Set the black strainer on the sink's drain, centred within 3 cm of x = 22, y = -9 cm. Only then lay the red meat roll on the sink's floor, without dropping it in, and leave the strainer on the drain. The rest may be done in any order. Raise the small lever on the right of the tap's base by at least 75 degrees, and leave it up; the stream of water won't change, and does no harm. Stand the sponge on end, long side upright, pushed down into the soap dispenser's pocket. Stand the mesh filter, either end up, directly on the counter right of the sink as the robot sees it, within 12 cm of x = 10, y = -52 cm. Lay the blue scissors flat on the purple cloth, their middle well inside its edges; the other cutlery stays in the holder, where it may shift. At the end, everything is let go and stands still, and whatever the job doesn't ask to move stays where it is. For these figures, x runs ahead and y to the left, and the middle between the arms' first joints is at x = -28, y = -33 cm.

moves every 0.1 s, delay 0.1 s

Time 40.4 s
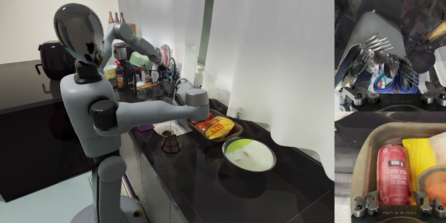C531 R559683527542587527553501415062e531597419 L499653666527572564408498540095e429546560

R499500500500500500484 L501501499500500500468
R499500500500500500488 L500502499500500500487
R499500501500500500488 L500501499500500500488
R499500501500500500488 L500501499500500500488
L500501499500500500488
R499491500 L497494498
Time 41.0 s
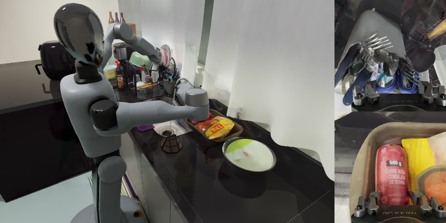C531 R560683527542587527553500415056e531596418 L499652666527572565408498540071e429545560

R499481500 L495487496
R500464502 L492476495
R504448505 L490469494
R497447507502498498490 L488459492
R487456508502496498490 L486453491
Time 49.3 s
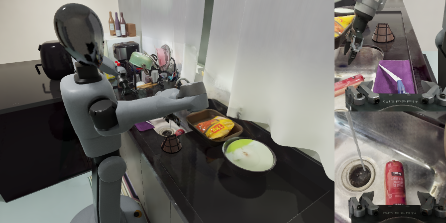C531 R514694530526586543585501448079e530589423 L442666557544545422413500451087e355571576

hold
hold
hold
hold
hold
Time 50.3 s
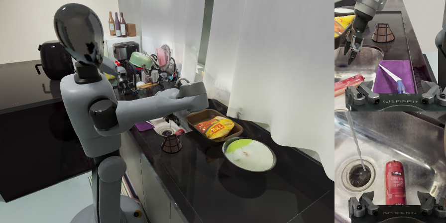C531 R514694530526586543585501448079e530589423 L442666557544545422413500451087e355571576

done
